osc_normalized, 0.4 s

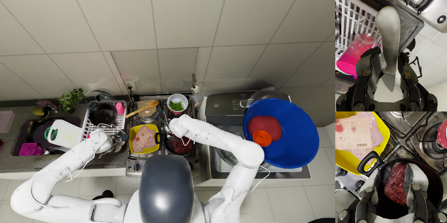R 464 -4 231, 35 36 -86, 72 -69 1, 43. L 352 322 177, 15 5 -99, -87 -46 -15, 27. Camera 69 -21 1201, 46 0 -89, -1 -100 -1

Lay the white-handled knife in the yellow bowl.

[-0.047, -0.362, 0.080, 0.050, -0.063, -0.109, -0.91, 0.203, -0.252, 0.080, -0.029, 0.002, 0.282, 1.00]
